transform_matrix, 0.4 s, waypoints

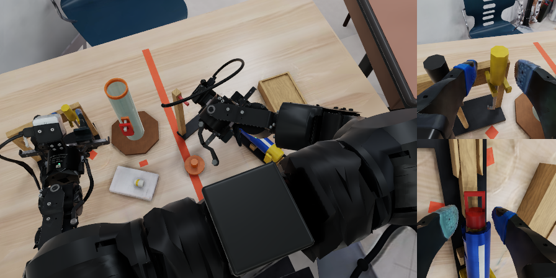R 307 -145 37, 30 -37 -88, 33 -82 46, 35. L 385 204 166, 97 -20 -17, -20 -98 -1, 38. Camera -46 67 798, 39 -16 -91, -37 -93 0
right matrix: 0.895 0.326 0.304 0.307 0.427 -0.823 -0.374 -0.145 0.128 0.465 -0.876 0.037; gripper: 0.035
left matrix: 0.163 -0.201 0.966 0.385 -0.040 -0.980 -0.197 0.204 0.986 -0.006 -0.168 0.166; gripper: 0.038

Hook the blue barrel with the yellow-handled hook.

right matrix: 0.912 0.355 0.205 0.286 0.398 -0.885 -0.239 -0.149 0.097 0.300 -0.949 0.065; gripper: 0.043
left matrix: 0.164 -0.202 0.966 0.387 -0.040 -0.979 -0.198 0.202 0.986 -0.006 -0.168 0.164; gripper: 0.000
